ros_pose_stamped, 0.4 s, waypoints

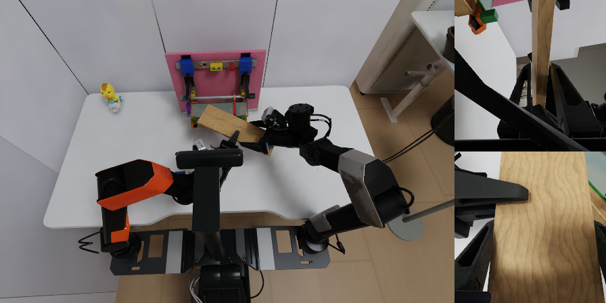R 274 -108 174, 38 86 -34, 90 -43 -7, 84. L 265 -71 183, 90 -43 -5, -4 -18 98, 19. Camera -147 -32 806, 49 -1 -87, -5 -100 -1
right_pose: {position: {x: 0.2737, y: -0.1078, z: 0.1735}, orientation: {x: -0.702, y: -0.421, z: -0.470, w: 0.331}}
right_gripper: {position: 0.0840}
left_pose: {position: {x: 0.2647, y: -0.0705, z: 0.1828}, orientation: {x: 0.644, y: 0.328, z: 0.420, w: 0.549}}
left_gripper: {position: 0.0195}

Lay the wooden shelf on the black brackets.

right_pose: {position: {x: 0.2742, y: -0.1078, z: 0.1738}, orientation: {x: -0.700, y: -0.423, z: -0.472, w: 0.328}}
right_gripper: {position: 0.0705}
left_pose: {position: {x: 0.2658, y: -0.0709, z: 0.1810}, orientation: {x: 0.646, y: 0.327, z: 0.421, w: 0.547}}
left_gripper: {position: 0.0000}
